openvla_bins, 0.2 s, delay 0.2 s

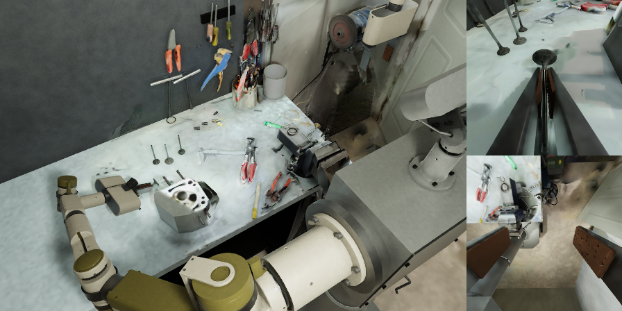R 438 -291 1060, 1 65 76, 87 -38 31, 84. L -308 116 1246, 60 -11 79, 66 63 -41, 5. Camera 1069, 0 -62 -78

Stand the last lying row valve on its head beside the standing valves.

128 128 128 128 128 128 255 124 120 132 145 112 185 4
